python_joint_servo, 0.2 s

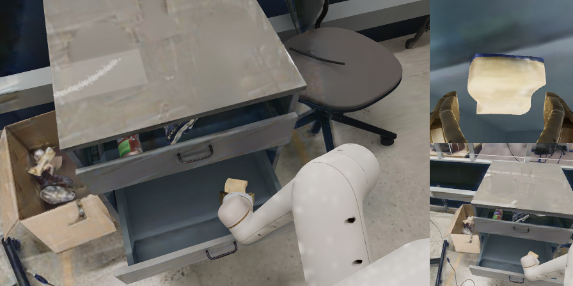R joints -12 52 38 112 -107 52 -48, 543 -255 -440, 50 -30 -81, 51 86 0, 94. Camera 171 29 682, 45 -24 -86, -47 -88 0
arm.servo_j([-0.214, 0.904, 0.669, 1.950, -1.870, 0.906, -0.833])
arm.gripper.move(0.094)

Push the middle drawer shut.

arm.servo_j([-0.257, 0.768, 0.722, 2.086, -1.829, 0.877, -0.852])
arm.gripper.move(0.095)
